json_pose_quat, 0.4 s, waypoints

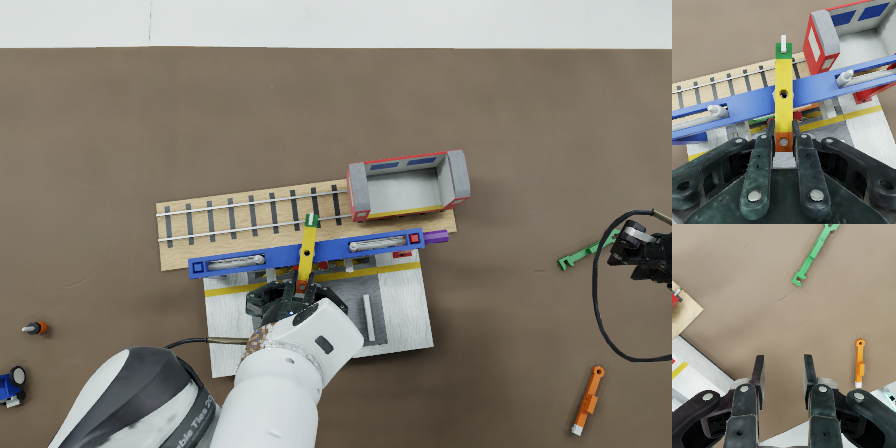R 493 -383 259, 0 1 -100, -55 -83 -1, 31. L 474 54 201, 50 -7 -86, -13 -99 0, 18. Camera 454 15 873, 15 -1 -99, 0 -100 1
{"right": {"position": [0.493, -0.383, 0.259], "rotation": [0.005, -0.958, 0.288, 0.001], "gripper": 0.031}, "left": {"position": [0.474, 0.054, 0.201], "rotation": [0.018, 0.964, -0.061, 0.260], "gripper": 0.018}}

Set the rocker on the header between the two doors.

{"right": {"position": [0.494, -0.383, 0.259], "rotation": [0.001, -0.957, 0.289, -0.001], "gripper": 0.030}, "left": {"position": [0.476, 0.053, 0.200], "rotation": [0.018, 0.964, -0.060, 0.258], "gripper": 0.000}}
